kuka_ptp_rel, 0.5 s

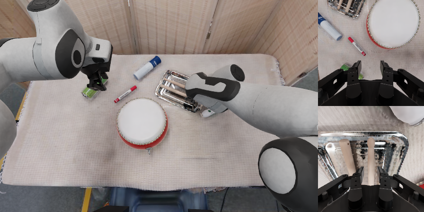R joints -15 37 22 -115 25 158 48, 635 -145 36, 17 38 -91, -91 41 1, 31. L joints 3 3 -4 -117 -6 119 46, 561 218 282, 0 -9 -100, -100 -1 0, 42. Camera 222 -11 868, 39 2 -92, 3 -100 -1

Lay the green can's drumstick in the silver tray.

R: PTP_REL {A1 -2.23, A2 -15.17, A3 1.58, A4 -7.17, A5 2.43, A6 -7.73, A7 1.58}
R: GRIP(68.1)
L: GRIP(42.1)
